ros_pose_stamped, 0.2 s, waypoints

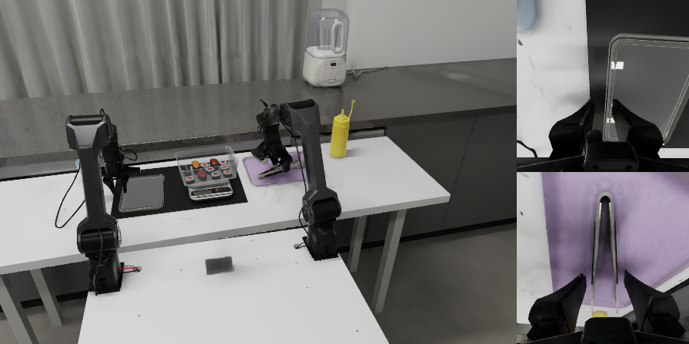R 416 -294 28, 12 -30 -95, 93 38 0, 61. L 374 294 27, 4 0 -100, -3 -100 0, 29. Camera -830 65 785, 84 -18 -52, -21 -98 0
right_pose: {position: {x: 0.4156, y: -0.2935, z: 0.0284}, orientation: {x: 0.550, y: 0.819, z: -0.090, w: 0.134}}
right_gripper: {position: 0.0614}
left_pose: {position: {x: 0.3745, y: 0.2939, z: 0.0271}, orientation: {x: -1.000, y: 0.013, z: -0.022, w: 0.002}}
left_gripper: {position: 0.0286}

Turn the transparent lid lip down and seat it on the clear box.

right_pose: {position: {x: 0.4162, y: -0.2911, z: 0.0370}, orientation: {x: 0.553, y: 0.817, z: -0.087, w: 0.137}}
right_gripper: {position: 0.0618}
left_pose: {position: {x: 0.3739, y: 0.2914, z: 0.0158}, orientation: {x: -1.000, y: 0.013, z: -0.019, w: 0.002}}
left_gripper: {position: 0.0283}
